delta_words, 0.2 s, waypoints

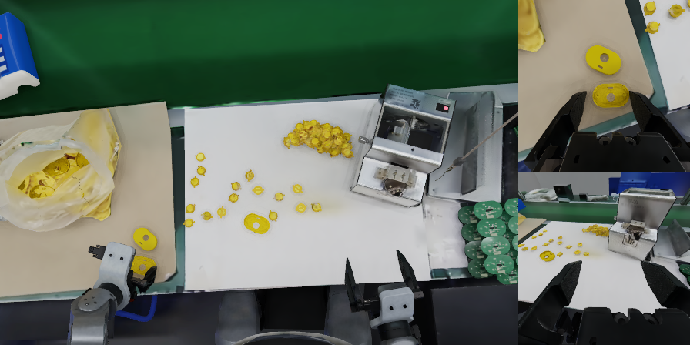R 150 752 -5, -15 33 93, 99 1 16, 82. L -291 833 -12, 13 89 45, 97 -2 -25, 61. Camera 851, -6 98 20, 100 6 0

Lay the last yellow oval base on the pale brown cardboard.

R right 0 L up 9 tipaway 0 open 1
